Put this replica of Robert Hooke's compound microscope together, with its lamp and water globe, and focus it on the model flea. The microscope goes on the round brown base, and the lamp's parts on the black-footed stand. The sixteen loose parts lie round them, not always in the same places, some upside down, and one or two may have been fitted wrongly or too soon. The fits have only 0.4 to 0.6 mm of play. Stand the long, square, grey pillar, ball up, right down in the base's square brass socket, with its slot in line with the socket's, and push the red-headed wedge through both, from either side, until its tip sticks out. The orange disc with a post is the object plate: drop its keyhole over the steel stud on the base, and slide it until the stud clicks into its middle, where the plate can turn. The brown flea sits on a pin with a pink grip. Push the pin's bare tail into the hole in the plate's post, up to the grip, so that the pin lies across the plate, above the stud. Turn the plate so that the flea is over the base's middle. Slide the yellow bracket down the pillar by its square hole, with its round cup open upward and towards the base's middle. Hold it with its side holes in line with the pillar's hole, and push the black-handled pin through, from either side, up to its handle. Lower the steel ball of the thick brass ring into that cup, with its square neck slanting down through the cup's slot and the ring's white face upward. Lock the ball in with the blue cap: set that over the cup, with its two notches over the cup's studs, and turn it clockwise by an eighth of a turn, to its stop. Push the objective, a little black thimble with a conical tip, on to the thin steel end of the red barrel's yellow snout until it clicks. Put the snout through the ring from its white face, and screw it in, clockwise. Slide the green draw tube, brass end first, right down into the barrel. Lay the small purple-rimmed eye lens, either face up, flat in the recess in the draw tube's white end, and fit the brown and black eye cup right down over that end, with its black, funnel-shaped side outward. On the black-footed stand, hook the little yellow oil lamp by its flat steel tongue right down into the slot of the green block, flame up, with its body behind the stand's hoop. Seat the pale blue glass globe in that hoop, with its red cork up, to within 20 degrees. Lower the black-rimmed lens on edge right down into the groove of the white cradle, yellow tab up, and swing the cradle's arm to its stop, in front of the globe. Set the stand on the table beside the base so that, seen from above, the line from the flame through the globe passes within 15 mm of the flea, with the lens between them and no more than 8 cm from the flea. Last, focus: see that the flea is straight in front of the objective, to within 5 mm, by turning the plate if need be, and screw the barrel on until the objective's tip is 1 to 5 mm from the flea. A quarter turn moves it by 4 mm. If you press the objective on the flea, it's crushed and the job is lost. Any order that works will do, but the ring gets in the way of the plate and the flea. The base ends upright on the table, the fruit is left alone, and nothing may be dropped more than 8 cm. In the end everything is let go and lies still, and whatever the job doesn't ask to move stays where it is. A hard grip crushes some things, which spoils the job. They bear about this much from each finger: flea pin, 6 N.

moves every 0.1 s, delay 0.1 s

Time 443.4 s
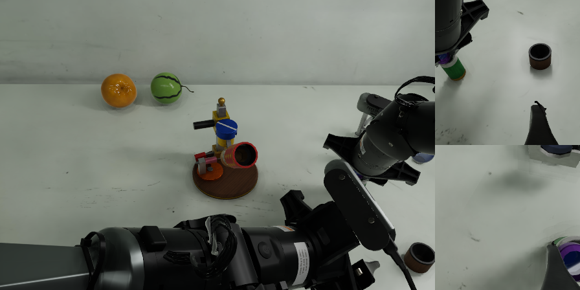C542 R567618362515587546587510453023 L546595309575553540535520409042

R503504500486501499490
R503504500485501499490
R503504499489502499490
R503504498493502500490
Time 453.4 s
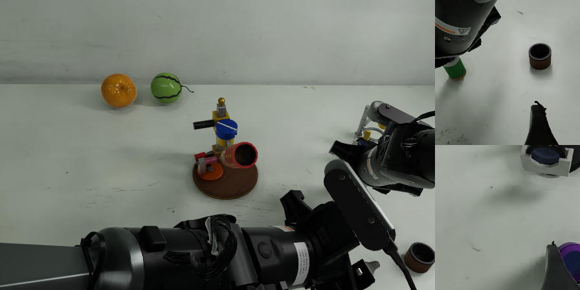C542 R568618361514578562586521454023 L546595309575553540535520409042

hold
R501501500496500499490
R502501501492500499490
R501501501489500499490
R500501502488501499490
R501501501491501499490
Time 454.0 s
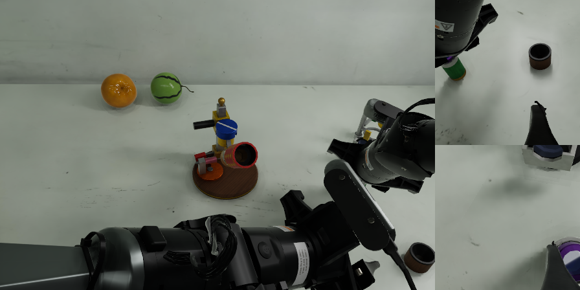C542 R567618361514583554587516453023 L546595309575553540535520409042

R501500501495501499490
R502500501
R501500503
R501500503
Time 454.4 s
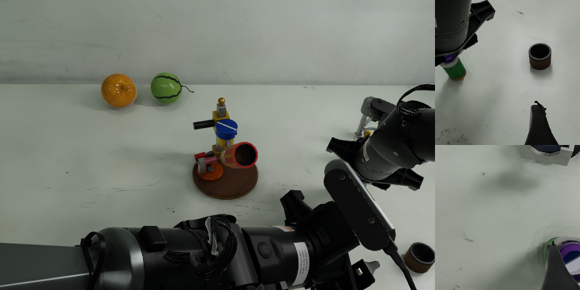C542 R568618361515585551587513452023 L546595309575553540535520409042

R500500503
R501500502
hold
hold
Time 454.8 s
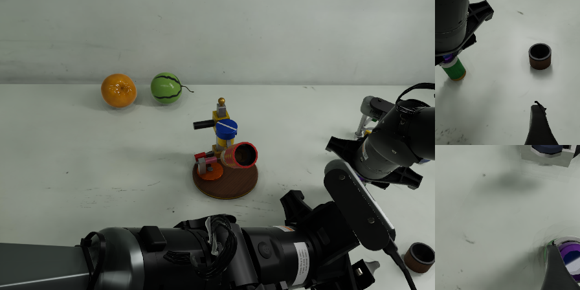C542 R568618361515585550587513452023 L546595309575553540535520409042

hold
hold
R501500500497500500490
R500501500493500499490
R500501500491499499490
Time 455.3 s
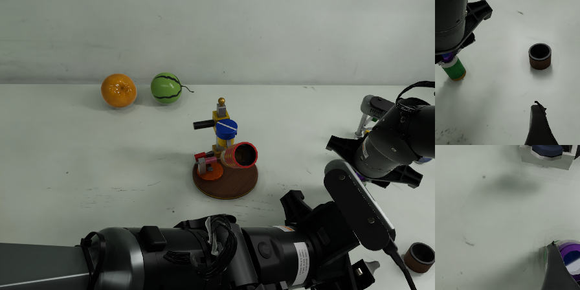C542 R568618362515586549587512452023 L546595309575553540535520409042

R500501499489499499490
R500501499492499499490
R500501498496500499490
R500501498
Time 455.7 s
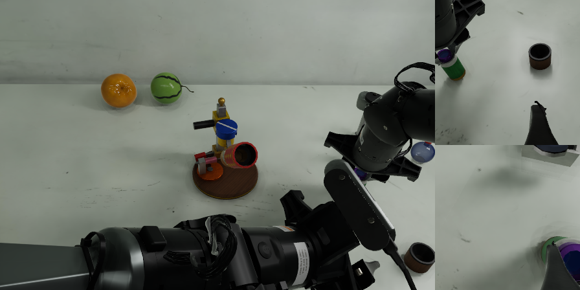C542 R568618362516590541587507451023 L546595309575553540535520409042

hold
hold
R500501499495500499490
R500502500490500499490
R500502500491500499490
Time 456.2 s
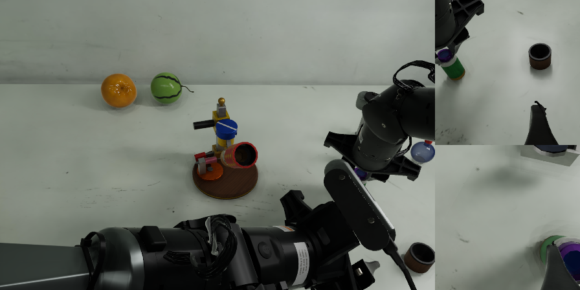C542 R568618362517591537587504451023 L546595309575553540535520409042

R500502499494500499490
R500502498
hold
hold
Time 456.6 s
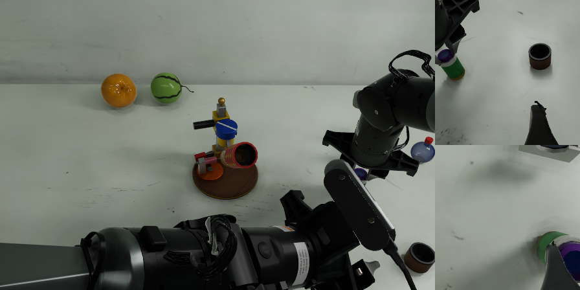C542 R568619362518593533587501450023 L546595309575553540535520409042

hold
R500501501500499500514
R500500501500500500509
R500500501500500500508
R501498501
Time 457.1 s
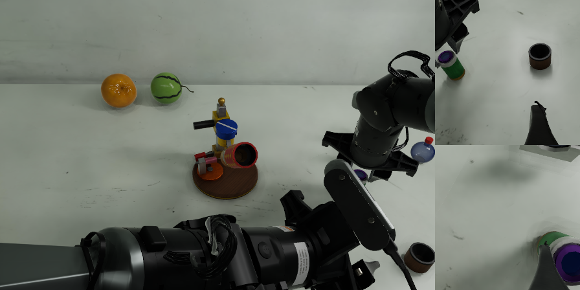C542 R568619362518593532587500451032 L546595309575553540535520409042

R499491501
R498486499502500500500
R497476496503499500500
R495466493503497501500
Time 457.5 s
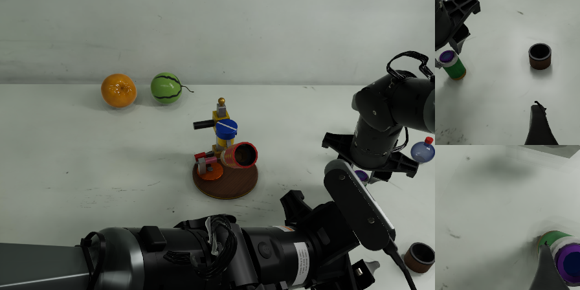C542 R568619362519593531587499450032 L546595309575553540535520409042

R496467492504491500505
R497474492504485500505
R498485493505480499508
R499491496506477500506
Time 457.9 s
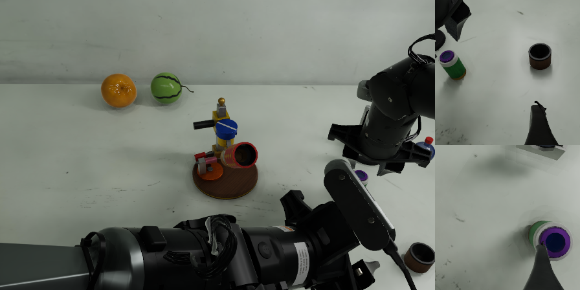C542 R568612359516593534591499459038 L546595309575553540535520409042

R501492499508476500509
R502492500508475500506
R502491500508475500507
R501491500508475500505
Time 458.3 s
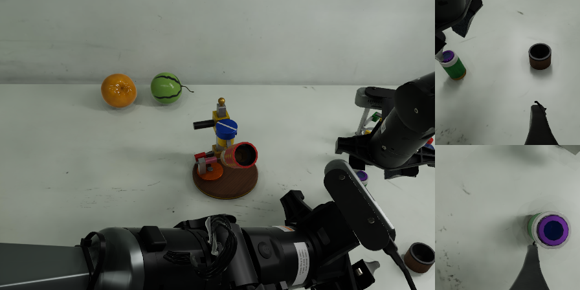C542 R568612357506592539599500484048 L546595309575553540535520409042

R501491500509476500500
R501491500509476500500
R502490500509478500500
R502490501508480500500
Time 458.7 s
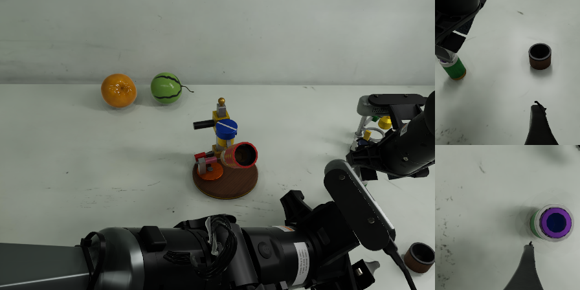C542 R569612355494590543599501511051 L546595309575553540535520409042

R502490502507487500500
R501490503506494500500
R500490503505499500500
R501490503504500500500
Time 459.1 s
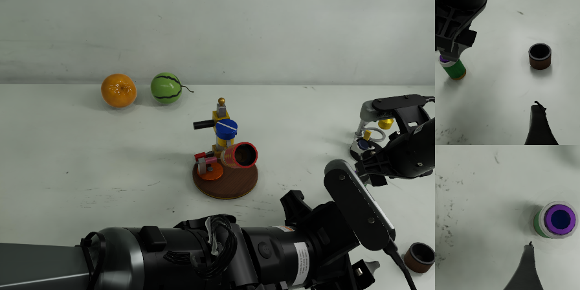C542 R569612355487589544596501526051 L546595309575553540535520409042

R501491503504501500500
R501491503504501500500
R501493503503501501500
R500496502
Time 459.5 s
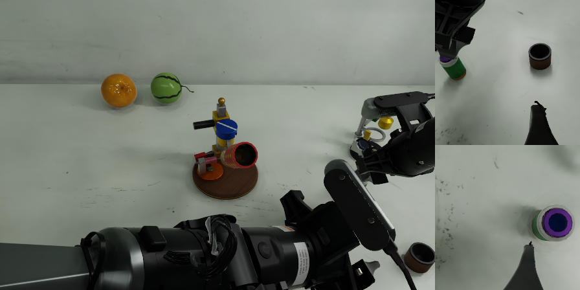C542 R569610355487588547597501526051 L546595309575553540535520409042

R500498501
hold
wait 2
R499508505
R497516510501499500500
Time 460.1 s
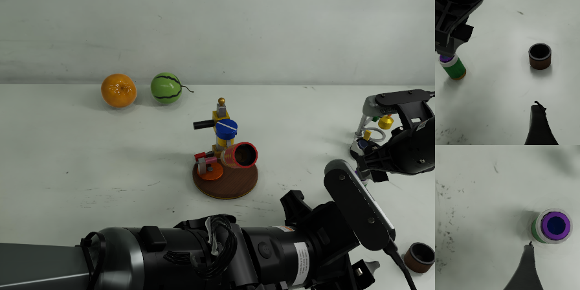C542 R569610356487587547597501525051 L546595309575553540535520409042

R496523513
R496525514
R496520511
R495516510
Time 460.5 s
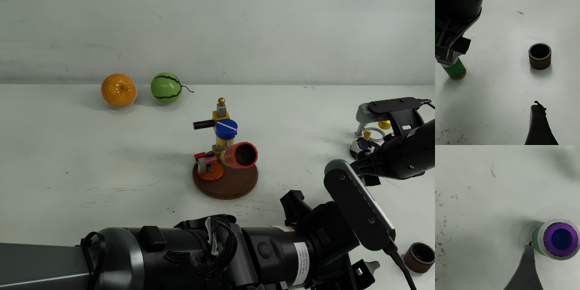C542 R569616359486587548597501526051 L546595309575553540535520409042

R495513510
R496511509
R496511508
R496508506
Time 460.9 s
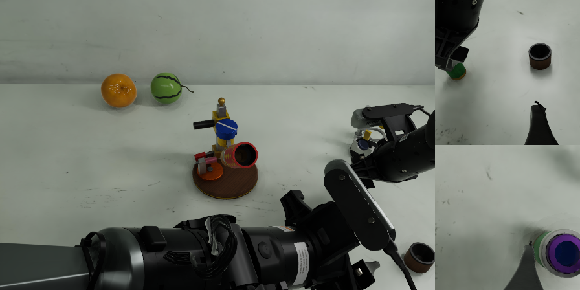C542 R569620361487587548597501525051 L546595309575553540535520409042

R496508506
R495509507
R495509507
R495507505
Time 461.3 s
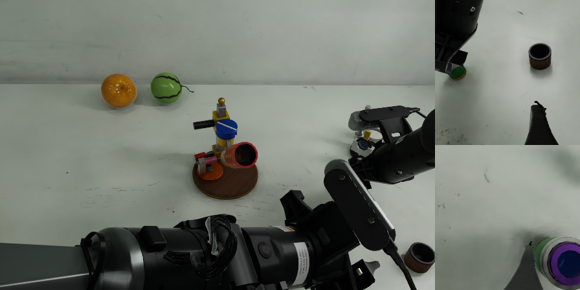C542 R569622363487587548597501525051 L546595309575553540535520409042

R495504503
R495502503
R495502503
R495502502
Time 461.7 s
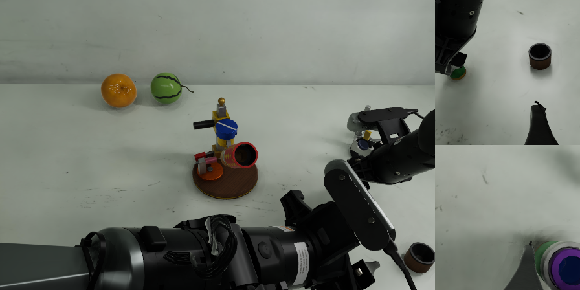C542 R569623363487587548597501525051 L546595309575553540535520409042

R495503502
R496502501
R498501501
hold
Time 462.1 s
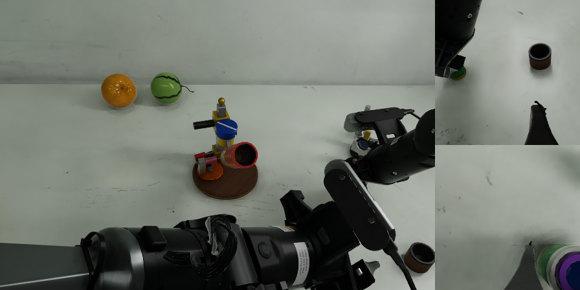C542 R568623363486587548597501526051 L546595309575553540535520409042

hold
hold
R500500500500500500460
R500500500500500500460
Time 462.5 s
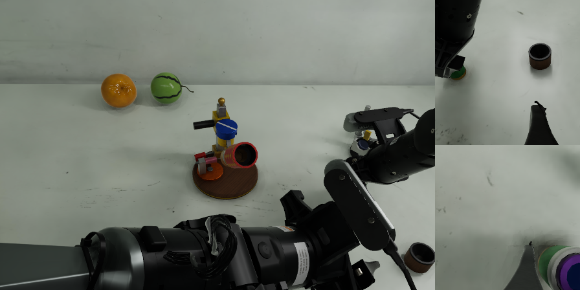C542 R568623363486587548597501526038 L546595309575553540535520409042

R500500500500500500462
R500500500500501500469
R500500500500501500469
R500500500500500500469
